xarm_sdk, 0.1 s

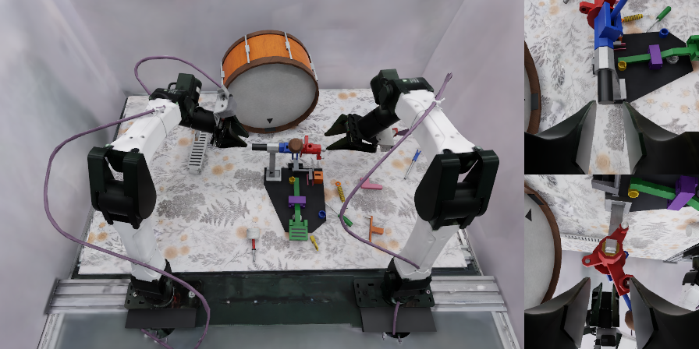R 372 -159 191, 8 50 -86, -100 -1 -10, 39. L 379 86 201, -6 -94 -34, -99 9 -6, 28. Camera -126 23 853, 51 2 -86, 0 -100 -2
right.set_servo_cartesian([371.8, -159.0, 191.3, -173.5, 30.1, -86.0])
right.set_gripper_position(378)
left.set_servo_cartesian([378.8, 85.9, 201.3, -169.5, -70.0, -104.9])
left.set_gripper_position(273)

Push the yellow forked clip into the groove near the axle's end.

right.set_servo_cartesian([360.5, -173.5, 210.3, -163.9, 26.1, -75.6])
right.set_gripper_position(379)
left.set_servo_cartesian([342.9, 91.6, 236.5, -167.4, -63.4, -110.3])
left.set_gripper_position(271)
